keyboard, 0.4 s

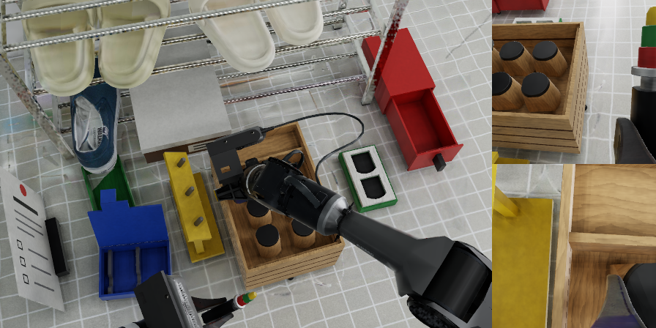R 6 876 400, -17 88 44, 94 0 35, 38. L -37 769 148, 75 52 42, 40 15 -90, 16. Camera 997, 0 90 44, 100 0 0

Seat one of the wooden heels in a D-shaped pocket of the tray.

R> d2 r36 s1 x38 L> x16
